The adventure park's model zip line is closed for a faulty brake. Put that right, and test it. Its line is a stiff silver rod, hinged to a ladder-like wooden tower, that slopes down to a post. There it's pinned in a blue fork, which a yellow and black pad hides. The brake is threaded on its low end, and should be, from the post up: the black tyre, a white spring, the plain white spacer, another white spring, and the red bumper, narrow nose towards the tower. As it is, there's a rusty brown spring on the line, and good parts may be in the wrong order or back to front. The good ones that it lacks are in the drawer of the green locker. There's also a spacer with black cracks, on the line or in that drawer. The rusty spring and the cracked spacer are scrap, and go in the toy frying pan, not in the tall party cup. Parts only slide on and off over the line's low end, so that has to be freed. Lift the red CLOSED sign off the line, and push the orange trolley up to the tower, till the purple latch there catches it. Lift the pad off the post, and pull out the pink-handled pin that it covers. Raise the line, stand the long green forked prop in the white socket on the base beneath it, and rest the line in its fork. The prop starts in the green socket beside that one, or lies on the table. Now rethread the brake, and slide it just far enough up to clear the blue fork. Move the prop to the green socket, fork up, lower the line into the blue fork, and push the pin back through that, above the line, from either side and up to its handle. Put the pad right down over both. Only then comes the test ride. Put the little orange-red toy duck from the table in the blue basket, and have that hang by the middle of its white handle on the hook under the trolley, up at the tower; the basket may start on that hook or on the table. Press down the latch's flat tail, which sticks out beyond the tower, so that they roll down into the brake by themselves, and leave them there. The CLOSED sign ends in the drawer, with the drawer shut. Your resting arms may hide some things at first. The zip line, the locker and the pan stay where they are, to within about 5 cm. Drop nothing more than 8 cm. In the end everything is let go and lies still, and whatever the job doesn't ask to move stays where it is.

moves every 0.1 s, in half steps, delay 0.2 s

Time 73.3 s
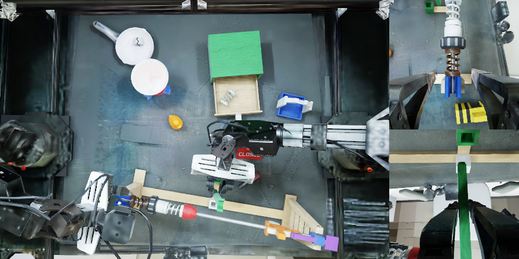C586 R507689221487574434598502483012 L455663222545589491517502599045

R506506498 L503512500
R504504499 L502510499
R503502498 L500506500
hold
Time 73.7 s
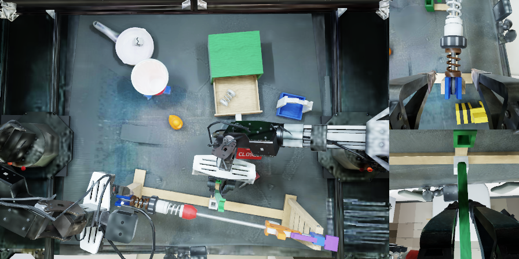C586 R507689221487574434599502483012 L455665222544590492516501599045

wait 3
L509514499
L516530498
L520542498
L522544499
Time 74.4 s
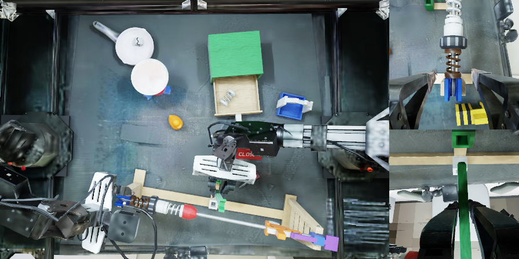C586 R508690221488574434599501483012 L456667221543590492516501599045

L519536499
L516530498
L510518500
L506506501
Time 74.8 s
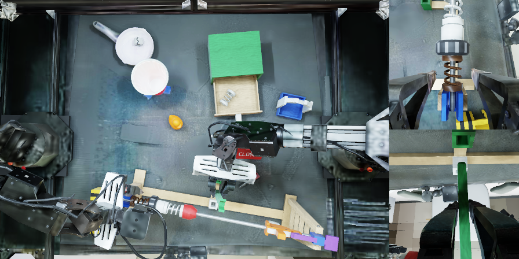C586 R508690221488574434599501483012 L459674220543590492516501599045

hold
hold
L501500502500500500460
L501500502500500500460
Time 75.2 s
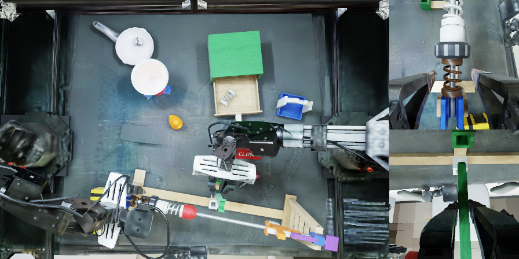C586 R508690221488574434599501483012 L460675220543590492516501599045

L501500502500500500468
L500500500500500500480
L500500500500500500480
L500500500500500500481
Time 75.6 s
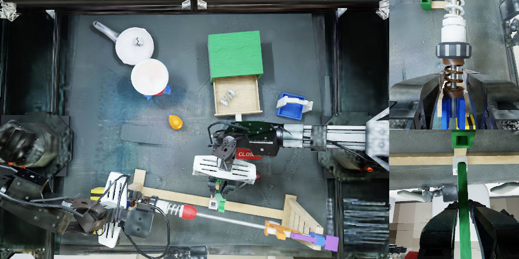C586 R508690221488574434599501483012 L460675221543590492516501599020

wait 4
L500474500500502507490
L499450498502502513490
L504416499502500520490
L506396498503500522490
L509386499502500523490
L508384497502500523490
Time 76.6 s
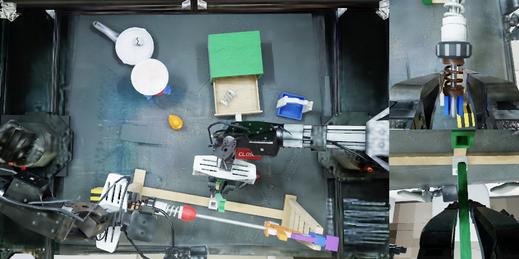C586 R508690221488574434599501483012 L459666221531595495516500599020

L512394496501500519490
L515404497502502516490
L514422495501502512490
L510434498500502510490
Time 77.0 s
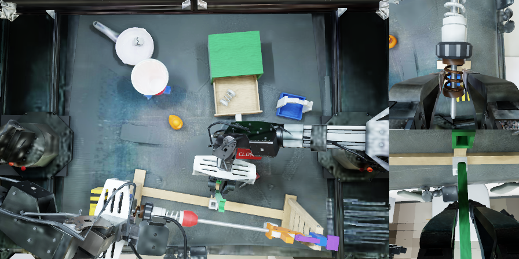C586 R508690221488574434599501483012 L460652221518598498516500599020

L506456498
L504472499
L503482500
L502486499
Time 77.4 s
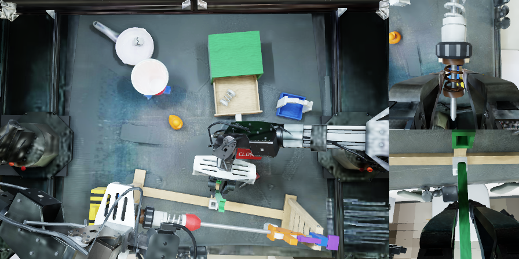C586 R508690221488574434599501483012 L462644221511599499516500599020

L502486499
L502486499
L502488499
L500492500
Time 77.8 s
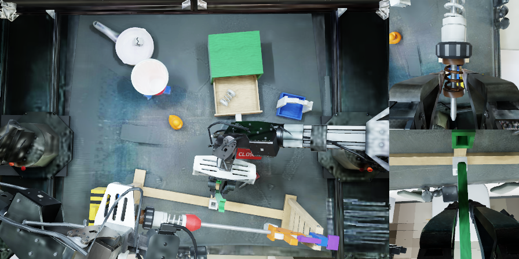C586 R508690221488574434599501483012 L462643221511599498516500599020

L499496498
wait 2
R499502491
R497500485
R495502476
R495500472
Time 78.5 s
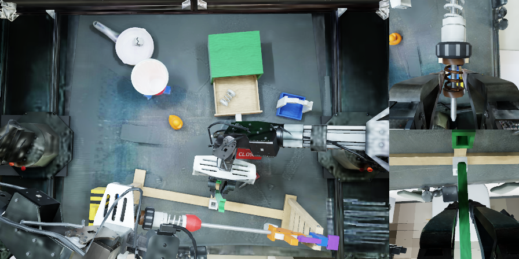C586 R508690220488574434599501483012 L462643221512599498516500599020

R494502470
R492498471
R490498473
R490496473500500500490
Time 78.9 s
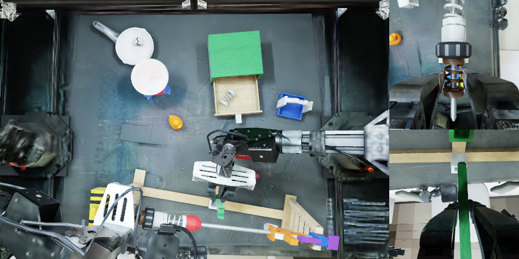C586 R508691216488574434599500483012 L462643221512599498516500599020

R489496474
R489496474
R492496481
R492496489
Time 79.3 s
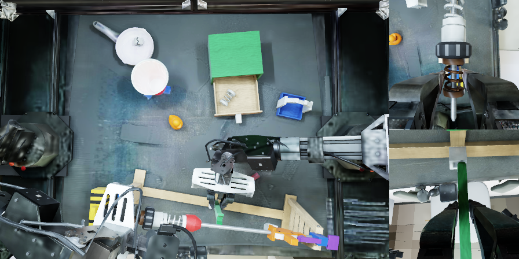C586 R507691212489575434599499483012 L462643220512599498516500599020

R492496496
R493494497
R493494497
R492494499
R494496499
R496496498
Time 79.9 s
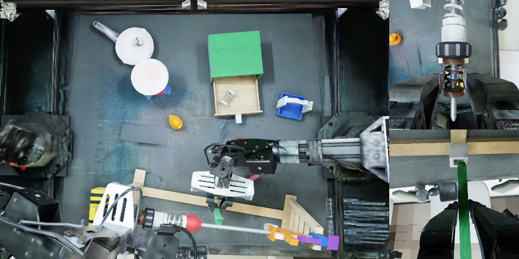C586 R507691211489575434599500483012 L462643220512599498516500599020

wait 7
R500506500
R498508501502502499490
R497510500
R500512500500500497490
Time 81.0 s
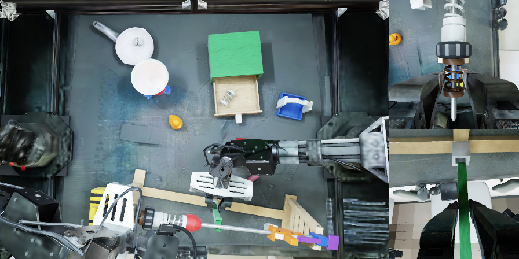C586 R506691211488575435598500483012 L462643221512599498516500599020

R500514500
R500514500500498497490
R500514500
R500518500
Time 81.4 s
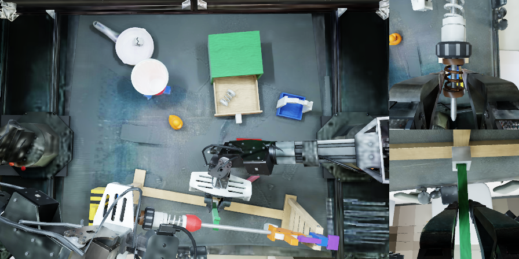C586 R506693211489575435598499482012 L462643220512599498516500599020

R500520500
R501520502
R503516500
R503512500
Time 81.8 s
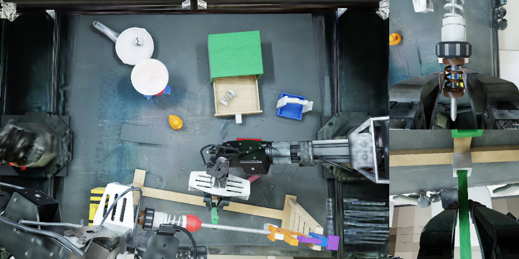C586 R505696210490575435599498483012 L462643220512599497517501599020

R503506500
R503504500
R503504500
R502504503
R504504502
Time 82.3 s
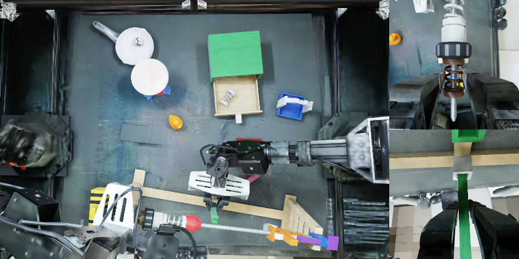C586 R505697210490575435598498483012 L462643220512599497517501599020

hold
hold
hold
hold
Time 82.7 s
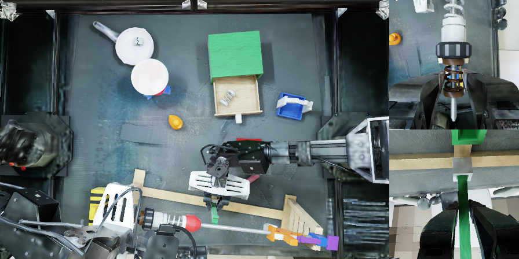C586 R505697211489575435598499483012 L462643220512599497517501599020

L498520501498500494490
L494540502499498488490
L491566501497498482490
L487584502496498481490
L490586502497500482490
L492582503500500486490
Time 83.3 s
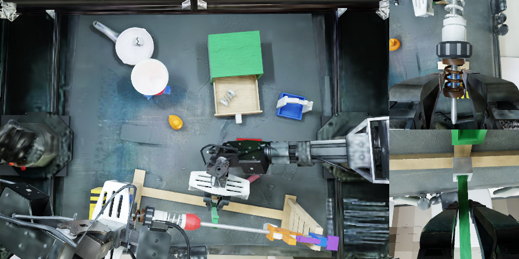C586 R505697211489575435598499483012 L461648221521598496516501599020

L494568502500500490490
L494556502500498493490
L494540502
L494526502
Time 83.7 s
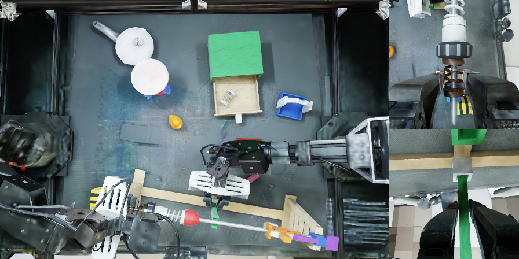C586 R505697211489575435598499483012 L461660221532594494517501599020

L494518502
L496516501
L496514501
L496512501
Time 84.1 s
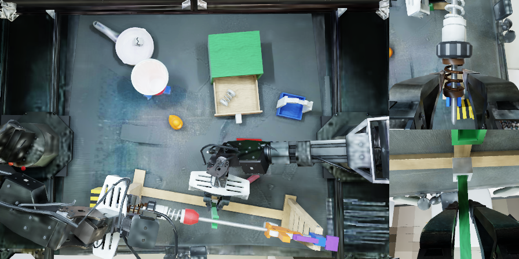C586 R505697211489575435598499483012 L461661221533594494516501599020

L498508501
L498506501
hold
hold
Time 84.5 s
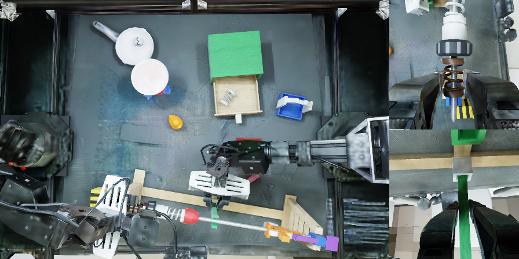C586 R505697211489575435598499483012 L460662221532594494516501599020

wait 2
R498500501499502498524 L483502504
R498500501499502498524 L465504505
R499498498499502498519 L447498508
L439496511
L436496511
L434498510
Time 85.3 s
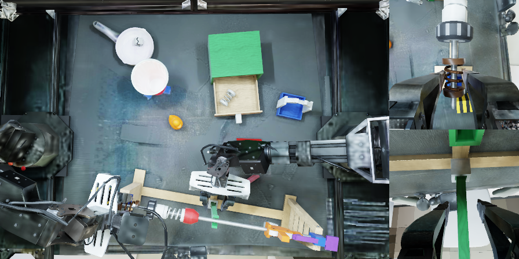C586 R506697211490575435598498483034 L454663222532595494516501599020

R503494525 L434498510
R509492550 L434498510
R516454582 L435500519
R522418600 L435500526
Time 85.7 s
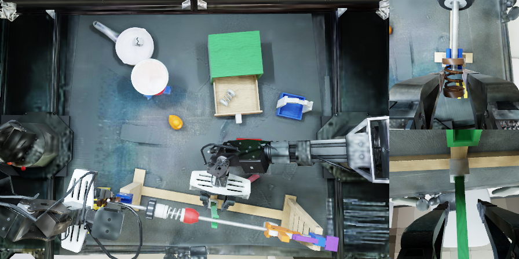C586 R507698212491575434598497483035 L443662224532594494515501599020

R534408613514498492500 L459506573500498500490
R542420622528498480500 L476512612500496500490
R547480621551498461500 L492512645499490498490
R546530617566498448500 L495514653498488497490
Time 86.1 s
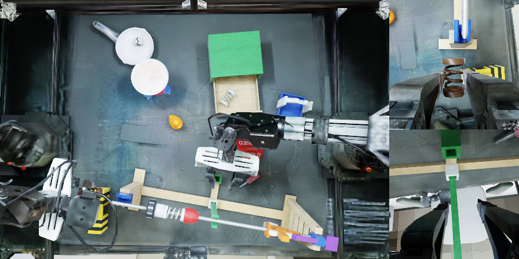C586 R512688229495578437598492482035 L434662232533594494517500599020

R537558628586502444500 L496512650498490497490
R526562638598504445500 L495514648498490497490
R506536650609508457505 L499516648496490498490
R490514656615512468505 L502518648496490498490
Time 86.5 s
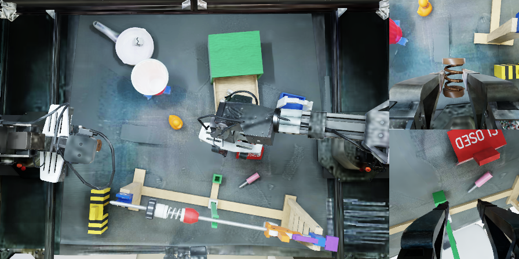C586 R520692250522594473591470472035 L432664260535593498512498599020

R471488643612512485500 L511528647493492497490
R461470628604510495500 L521528647495492496490
R467490602580504502500 L534536645497494495490
R478516584558502503500 L543540644498496494490
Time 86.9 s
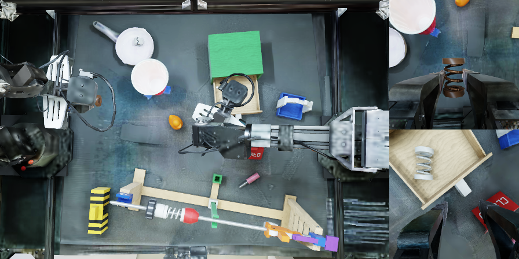C586 R518695278541583537582484444039 L431670290535594499507499600020

R490532556532500504500 L548550640498498494490
R503534535516498501500 L552554637
R504520519507498500500 L553574624
R503508515 L553590610
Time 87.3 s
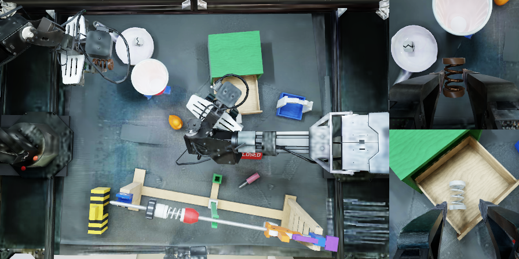C586 R516700287540573555581500442039 L437679314535594498506500600020

R502500513 L544608572
R501498509 L538618540
R502498510 L529602516
R501498509 L518588502
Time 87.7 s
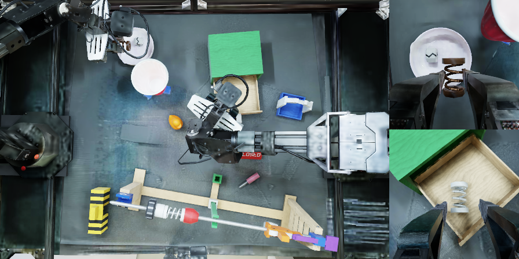C586 R516701288540573556581500442039 L444698328536593498506500600020

R500498507 L514558495
R501500504 L510542493
L509522491
L509510491
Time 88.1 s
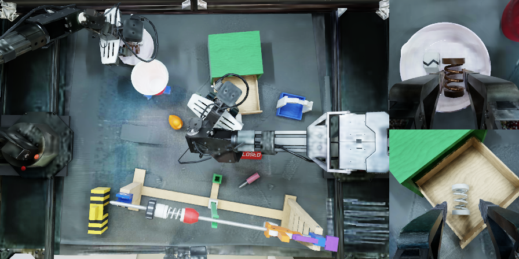C586 R516701289540572556581501442039 L445709330536593499505499600020

L506504491499500498514
L507500493499500498512
L507500493499502498510
L508498494
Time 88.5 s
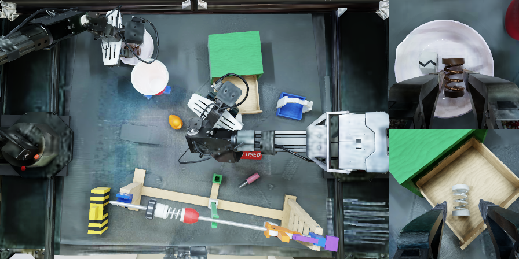C586 R516701289540572557581501442039 L445712330536593499505499600030

L505500494
L502500496
hold
hold
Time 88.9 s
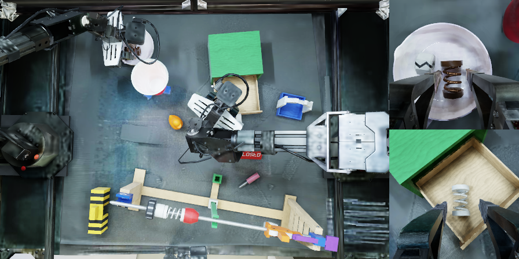C586 R516701289540572557581501442039 L446711329537593498505500600031

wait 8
R508512511 L502474499
R513524522 L500448500
R519532531 L489396505
R520536532 L481356511
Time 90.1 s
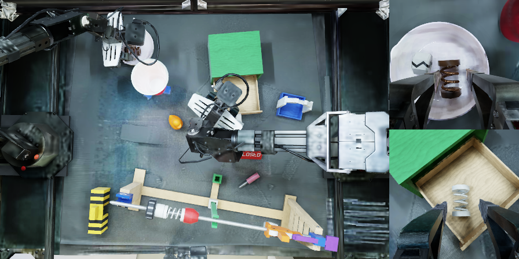C586 R517703290540572557582501442039 L445710327536593496506502600031

R520532528 L473338500505498497500
R518526522 L470336489507498495500
R511516512 L489364439504500495511
R506508505 L508390397505502494511
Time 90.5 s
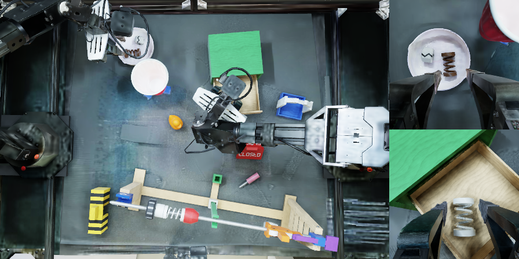C586 R520708295540572557581501442039 L441687325536593496507502600031

R503504500 L527420361504504492515
L531442343501506494509
L530452342499506496512
L531454343501506494508
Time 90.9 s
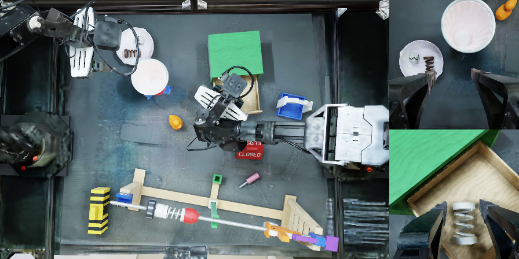C586 R521709296540572557581501442039 L444671304540592497507500600049

L530454344501506494509
L533454345501506494505
L531456346501506494505
L534454347500508493500
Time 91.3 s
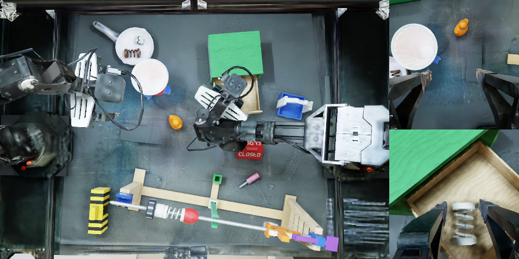C586 R521709296540572557581501442039 L449663276542591495510501600060

L538446349501508492500
L542442348503506490500
L542444348503506490500
L542446348503506490500
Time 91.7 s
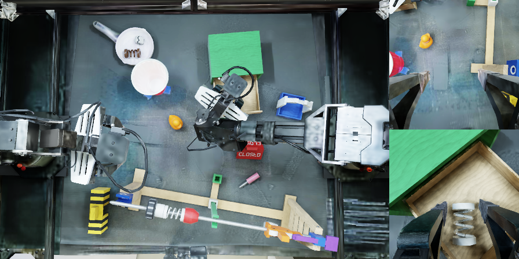C586 R521709296540572557581501442039 L454657248544590492513502599063

L541462371501504492500
L543480394503504493500
L541500440501502494500
L538514473
